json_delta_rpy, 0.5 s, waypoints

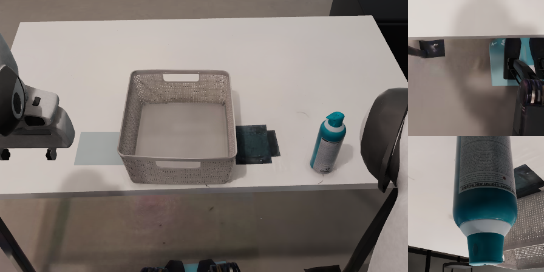R 599 -446 235, 58 69 -43, -76 65 0, 77. L 446 304 293, 0 -1 -100, 0 -100 1, 78. Camera -106 -39 948, 67 0 -74, 0 -100 0

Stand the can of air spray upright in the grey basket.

{"right": {"position": {"x": 6.2, "y": 12.6, "z": -22.7}, "rotation": {"roll": 0.1, "pitch": -0.2, "yaw": 0.1}, "grip": 1.00}, "left": {"position": {"x": 1.6, "y": -0.5, "z": 0.6}}}
